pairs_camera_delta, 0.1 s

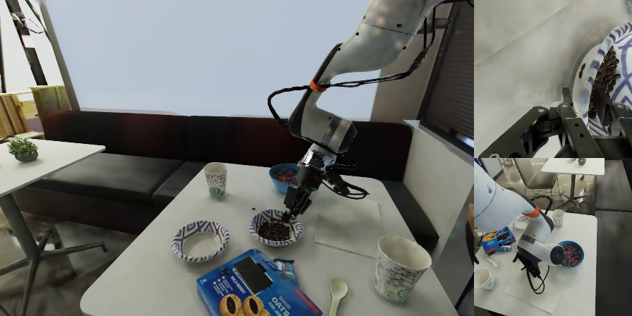R 155 184 690, -49 87 -11, -57 -41 -71, 30. Camera 471, -2 -92 -40

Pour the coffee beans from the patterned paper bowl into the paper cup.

position x=+1 y=-1 z=+0 rotation rx=+0.0 ry=+0.1 rz=+0.1 grip=-1
